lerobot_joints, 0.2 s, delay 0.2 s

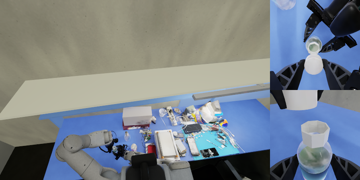R joints -75 -84 18 -79 21 14 -13, 318 245 31, 51 73 -45, 82 -57 0, 52. L joints -43 -48 79 -118 -61 29 -22, 313 263 134, 0 0 -100, -99 -13 0, 32. Camera -72 34 1288, 69 -5 -73, -11 -99 -4
{"right_j1.pos": -74.9, "right_j2.pos": -83.8, "right_j3.pos": 18.1, "right_j4.pos": -78.9, "right_j5.pos": 20.5, "right_j6.pos": 14.3, "right_j7.pos": -13.2, "right_grip.pos": 64, "left_j1.pos": -42.9, "left_j2.pos": -47.6, "left_j3.pos": 79.5, "left_j4.pos": -118.4, "left_j5.pos": -61.1, "left_j6.pos": 29.5, "left_j7.pos": -22.1, "left_grip.pos": 39}

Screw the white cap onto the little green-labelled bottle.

{"right_j1.pos": -74.5, "right_j2.pos": -83.8, "right_j3.pos": 18.2, "right_j4.pos": -78.5, "right_j5.pos": 20.8, "right_j6.pos": 14.1, "right_j7.pos": -12.9, "right_grip.pos": 32, "left_j1.pos": -42.9, "left_j2.pos": -47.6, "left_j3.pos": 79.5, "left_j4.pos": -118.4, "left_j5.pos": -61.1, "left_j6.pos": 29.5, "left_j7.pos": -22.1, "left_grip.pos": 18}
